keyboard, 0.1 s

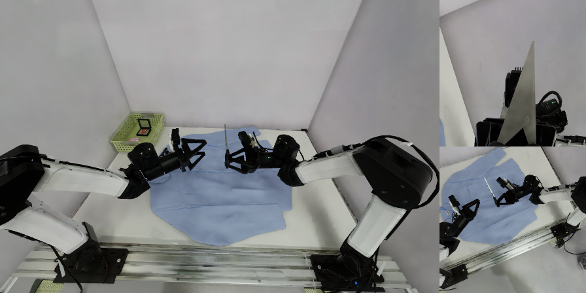R 41 427 415, -100 -4 -8, 7 -91 -42, 64. L -55 404 449, 87 -8 49, 11 -93 -35, 83. Camera 652, 1 66 75, 100 -2 0

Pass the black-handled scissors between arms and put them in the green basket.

R> a6 r2 w8 k2 e1 j1 x6 L> a1 f1 w2
